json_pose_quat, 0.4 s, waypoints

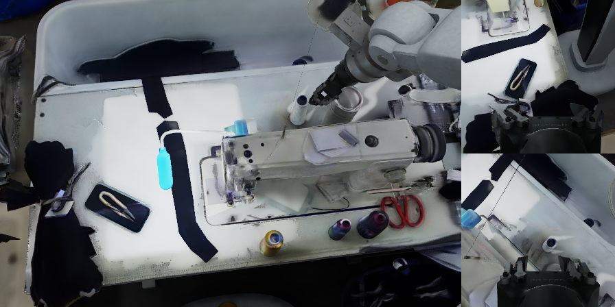R 523 -238 230, 23 21 -95, 69 -73 0, 54. L 330 373 216, -7 -41 -91, -98 18 0, 89. Camera 90 -1 1075, 35 -4 -94, -11 -99 0
{"right": {"position": [0.523, -0.238, 0.230], "rotation": [0.056, -0.918, -0.365, -0.145], "gripper": 0.054}, "left": {"position": [0.330, 0.373, 0.216], "rotation": [0.164, 0.624, -0.751, 0.140], "gripper": 0.089}}

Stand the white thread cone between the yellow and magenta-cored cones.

{"right": {"position": [0.569, -0.233, 0.124], "rotation": [0.025, -0.886, -0.460, -0.047], "gripper": 0.052}, "left": {"position": [0.331, 0.373, 0.216]}}
